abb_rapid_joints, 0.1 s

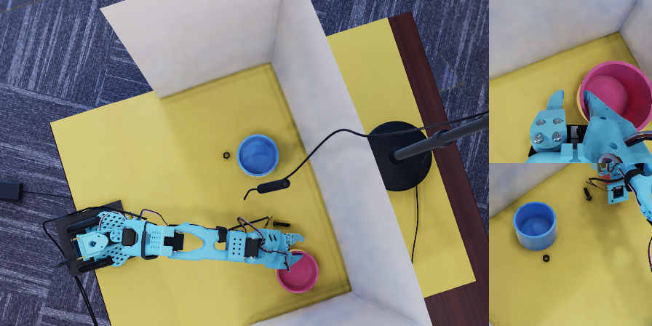R joints 22 36 -27 40 90, 325 -123 47, 55 -23 -81, -38 -92 0, 23. Camera 247 -32 1494, 2 6 -100, 95 -30 0
MoveAbsJ [21.9,36.3,-26.8,40.3,90.3], vmax, fine, tool0;
g_MoveTo 22.6;

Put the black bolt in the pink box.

MoveAbsJ [22.6,36.2,-28.9,42.7,90.2], vmax, fine, tool0;
g_MoveTo 23.2;
